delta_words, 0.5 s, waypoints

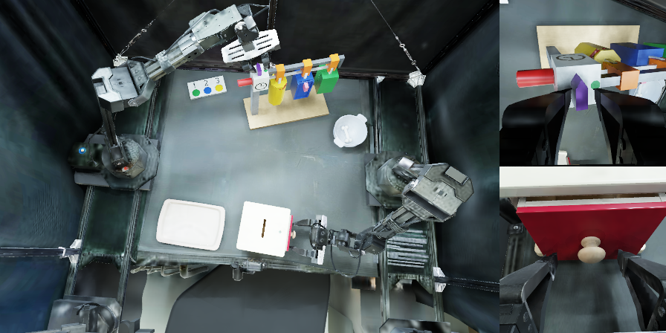R 144 1016 47, -88 46 15, 17 0 99, 64. L 29 755 511, 26 96 11, 94 -28 20, 21. Camera 1054, 0 96 27, 100 0 0

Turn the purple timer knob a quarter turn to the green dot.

R left 1 down 16 away 6 tipright 3 open 1 L left 1 up 1 tipaway 7 cw 26 tipleft 3 close 20
